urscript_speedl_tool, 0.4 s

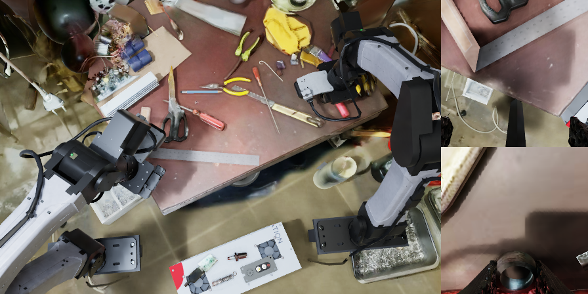R 268 883 362, -7 100 -2, -29 0 96, 29. L -173 774 156, 11 97 21, 84 2 -55, 86. Camera 898, 0 97 25, 100 0 0

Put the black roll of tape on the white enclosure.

speedl(in_tool([0.000, 0.000, 0.000, 0.00, 0.00, 0.00]), a=5) # right
rq_move(206) # right
speedl(in_tool([0.001, 0.000, -0.001, 0.01, 0.00, -0.01]), a=5) # left
rq_move(19) # left
